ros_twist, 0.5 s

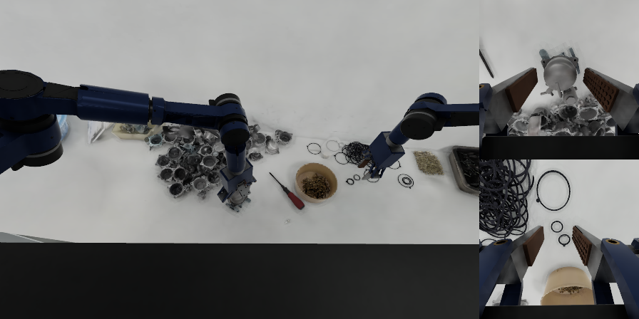R 418 -449 56, 0 0 -100, -100 -4 0, 41. L 320 7 71, 1 -2 -100, -56 83 -2, 64. Base. Head 0 58. Camera 24 3 778, 52 0 -85, 0 -100 0

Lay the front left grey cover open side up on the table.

right_twist: {linear: {x: 0.000, y: 0.000, z: 0.000}, angular: {x: 0.00, y: 0.00, z: 0.00}}
right_gripper: {position: 0.042}
left_twist: {linear: {x: -0.003, y: -0.001, z: 0.029}, angular: {x: 0.00, y: 0.01, z: -0.01}}
left_gripper: {position: 0.066}
cmd_vel: {linear: {x: 0.000, y: 0.000}, angular: {z: 0.000}}
head: {pan: 0.00, tilt: 0.00}
